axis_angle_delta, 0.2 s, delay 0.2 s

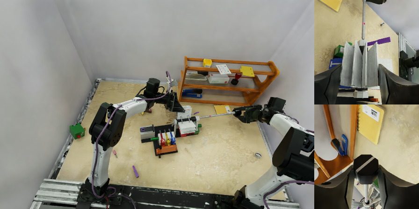R 457 -379 113, 69 18 -70, -68 -18 -71, 38. L 417 -45 167, 9 -97 -21, -76 -20 62, 59. Camera -83 53 819, 62 4 -79, 8 -100 2

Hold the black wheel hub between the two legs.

right position: -1.0 2.3 -0.3; rotation: 0.07 0.80 -0.60 0.7; gripper: 2.3
left gripper: 4.5
